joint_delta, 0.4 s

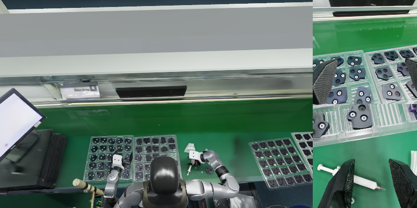R joints -2 -75 10 -15 28 9 61, 198 -173 47, 10 64 -76, 99 -15 1, 39. L joints 37 44 37 -49 -60 26 -8, 234 219 147, 93 -24 -27, -23 -97 5, 82. Camera -128 38 1177, 56 -1 -83, -3 -100 -1

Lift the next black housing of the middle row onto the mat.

R250617674470429659522499
